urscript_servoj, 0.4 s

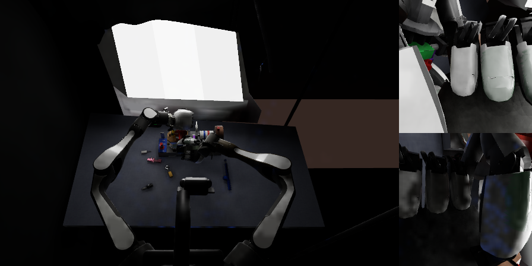R joints -12 -90 78 -8 -55 98, 495 79 138, 69 72 -11, 6 10 99, 0, tips 30 85 66, 31 61 69, 19 75 5, 35 73 -7, 50 72 -24. L joints 8 -86 110 114 -53 11, 611 75 159, 16 -3 -99, 9 -99 5, 24, tips 38 -102 66, 38 -52 69, 19 -76 8, 34 -73 -5, 46 -74 -24. Camera -130 -3 1137, 57 -1 -82, 0 -100 2
servoj([-0.2066, -1.5730, 1.3623, -0.1407, -0.9627, 1.7163]) # right
rq_move(255) # right
set_thumb([0.030, 0.085, 0.066]) # right
set_index([0.031, 0.061, 0.069]) # right
set_middle([0.019, 0.075, 0.005]) # right
set_ring([0.035, 0.073, -0.007]) # right
set_little([0.050, 0.072, -0.024]) # right
servoj([0.1333, -1.5052, 1.9230, 1.9883, -0.9200, 0.1988]) # left
rq_move(190) # left
set_thumb([0.038, -0.102, 0.066]) # left
set_index([0.038, -0.052, 0.069]) # left
set_middle([0.019, -0.076, 0.008]) # left
set_ring([0.034, -0.073, -0.005]) # left
set_little([0.046, -0.074, -0.024]) # left

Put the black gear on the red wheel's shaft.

servoj([-0.2076, -1.5689, 1.3585, -0.1406, -0.9572, 1.7171]) # right
set_index([0.031, 0.060, 0.069]) # right
servoj([0.1267, -1.5191, 1.9518, 1.9799, -0.9486, 0.2081]) # left
rq_move(152) # left
set_thumb([0.038, -0.106, 0.067]) # left
set_index([0.038, -0.050, 0.069]) # left
